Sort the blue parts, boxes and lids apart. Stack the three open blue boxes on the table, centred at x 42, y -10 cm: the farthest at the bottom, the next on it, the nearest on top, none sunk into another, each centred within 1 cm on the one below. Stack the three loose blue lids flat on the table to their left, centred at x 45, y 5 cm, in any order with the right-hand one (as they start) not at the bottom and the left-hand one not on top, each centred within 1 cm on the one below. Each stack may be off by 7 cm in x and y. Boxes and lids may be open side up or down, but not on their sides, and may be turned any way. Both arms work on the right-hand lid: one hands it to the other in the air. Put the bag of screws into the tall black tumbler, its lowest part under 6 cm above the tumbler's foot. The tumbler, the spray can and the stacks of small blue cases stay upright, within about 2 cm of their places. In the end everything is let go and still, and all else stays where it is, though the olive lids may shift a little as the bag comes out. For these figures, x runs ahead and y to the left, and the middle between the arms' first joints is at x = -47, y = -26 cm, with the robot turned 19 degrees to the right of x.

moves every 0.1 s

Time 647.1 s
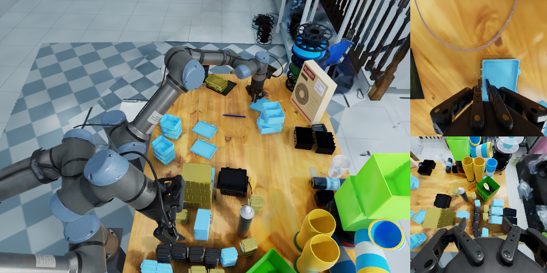C550 R487684327548588498498499400087 L575787562500600500582500443019

L500494500500500500511
L500488500
L501483501
L501480501
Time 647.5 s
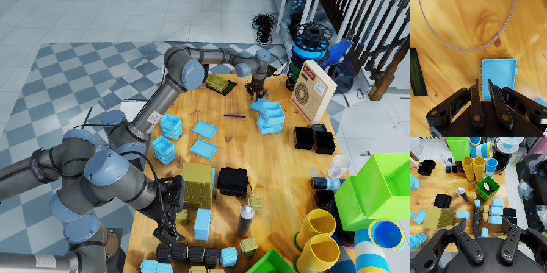C550 R487684327548588498498499400087 L575784562500600500582500443025

L501481501
L500486501
L500493500
L500497500
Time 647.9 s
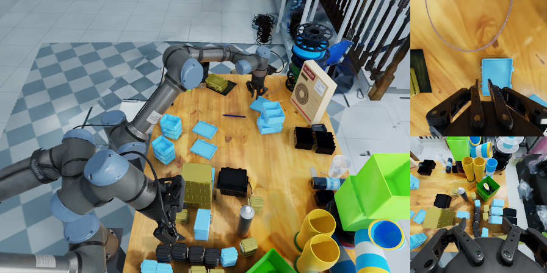C550 R487684327548588498498499400087 L575780562500600500582500443025

hold
L501498500
L501498500
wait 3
L498499500
L493497498
L485493495
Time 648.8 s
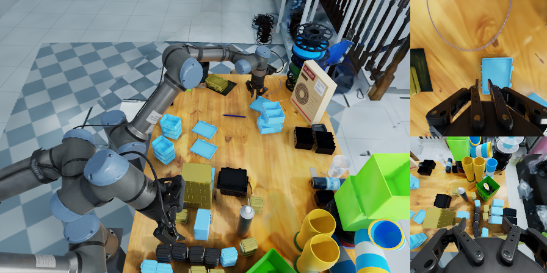C550 R487684327548588498498499400087 L574779561500600500582500443025

L476490492
L467488488500499500500
L459487484
L451487480500498500500
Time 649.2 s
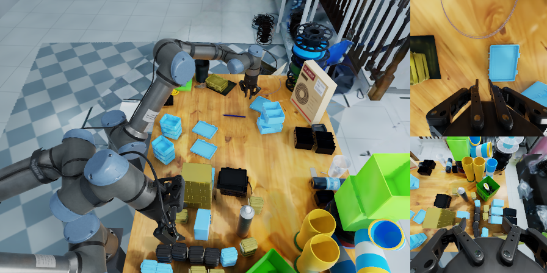C550 R487684327548588498498499400087 L562774556500600500583500444025

L445487476500498500500
L439489471499497500500
L435490467
L431494463500498500500
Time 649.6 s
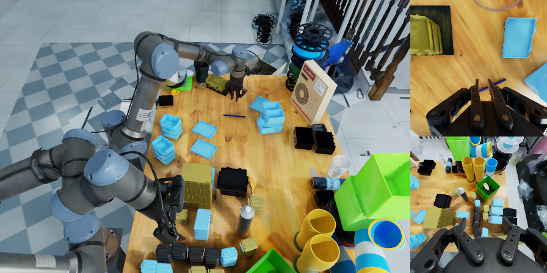C550 R487684327548588498498499400087 L540770545500600500584500446025

L429497460500498500500
L428501459
L429505458500498500500
L432508457500498500500
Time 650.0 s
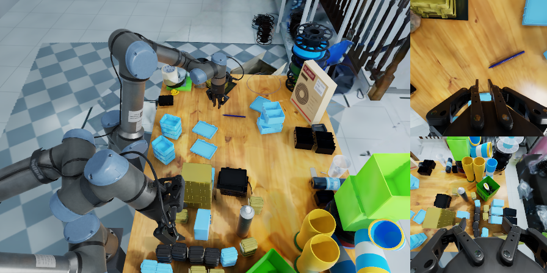C550 R487684327548588498498499400087 L514770530500600500585500448025

L436509458
L442510461500498500500
L450511465
L459511471500498500500
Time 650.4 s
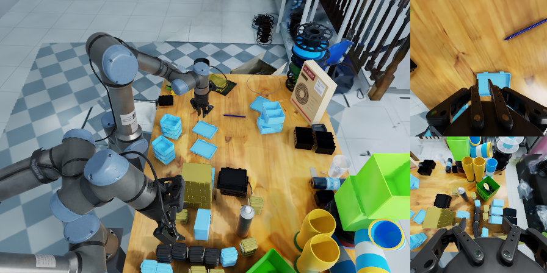C550 R487684327548588498498499400087 L494774516500600500586500450025

L469509479
L481506487
L491503494
L498502499
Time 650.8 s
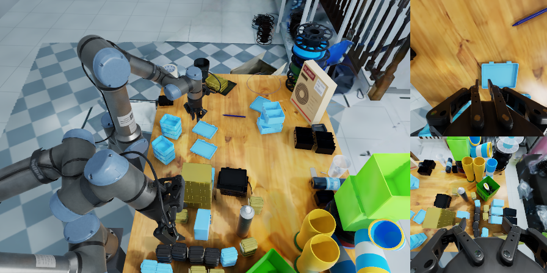C550 R487684327548588498498499400087 L488775512500600500587500451025

hold
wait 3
L499507500
L499512500
L499517500
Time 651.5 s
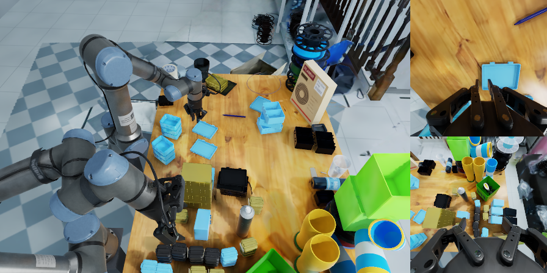C550 R487684327548588498498499400087 L488778512500600500587500451025

L500516500
L499516500
L499514500
L499512499
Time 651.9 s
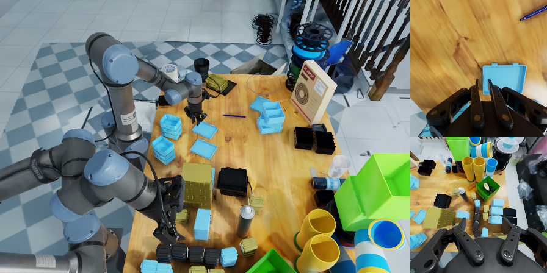C550 R487684327548588498498499400087 L487783512500600500587500451025

L500510499
L500509499
L500507499
L500506499
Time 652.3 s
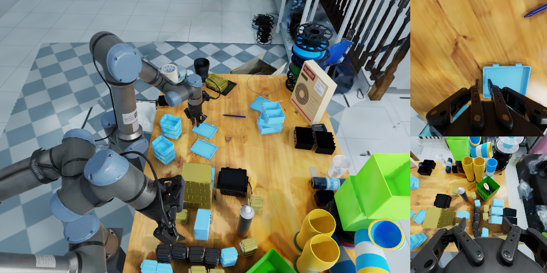C550 R487684327548588498498499400087 L487786512500600500587500451025

L500503499500500500487
L499502499500500500487
L499500499500500500487
hold
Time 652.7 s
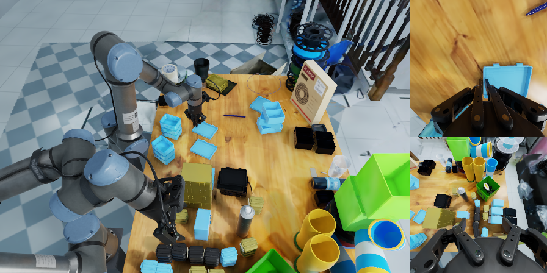C550 R487684327548588498498499400087 L487787512500600500587500451011

hold
hold
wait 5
L500500500500500500489
L500500500500500500489
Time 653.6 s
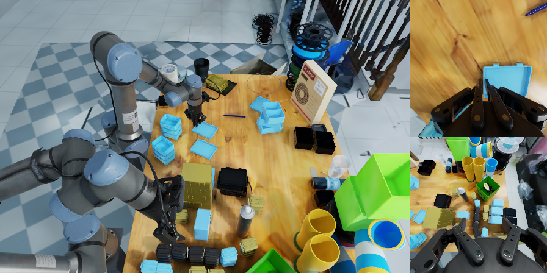C550 R487684327548588498498499400087 L487787512500600500587500451007

L500499500500500500489
hold
L500496500
L501494500
